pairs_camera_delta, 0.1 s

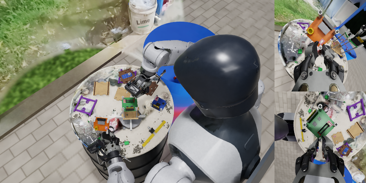R -4 23 1150, -34 76 55, -74 -58 34, 10. L -142 199 1129, -30 -74 60, 77 -56 -31, 11. Camera 1192, 0 -52 -86

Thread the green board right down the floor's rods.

R: position x=+2 y=+5 z=+9 rotation rx=+0.2 ry=+0.6 rz=-0.1 grip=-10 | L: position x=+0 y=+0 z=+0 grip=-11
